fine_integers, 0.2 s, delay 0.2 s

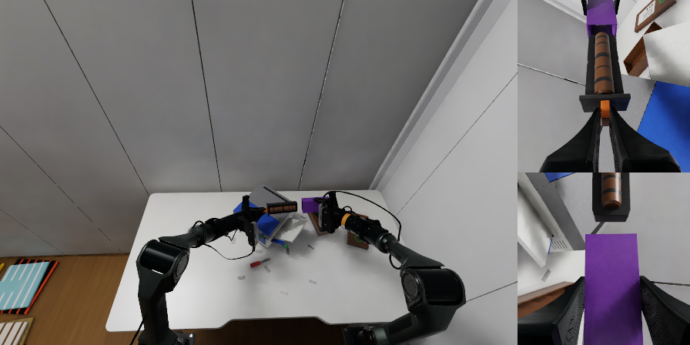R 426 -196 218, 72 52 -46, 50 8 86, 50. L 416 14 209, 51 -82 -24, -50 -6 -86, 8. Camera -84 59 985, 67 -3 -74, -3 -100 2
42561,-19583,21825,13384,20064,13758,4987,41559,1415,20861,-12082,21167,-19041,784

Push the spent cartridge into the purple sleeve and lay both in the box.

42565,-19583,21830,13402,20047,13773,3924,42276,692,20332,-11428,21208,-19584,0
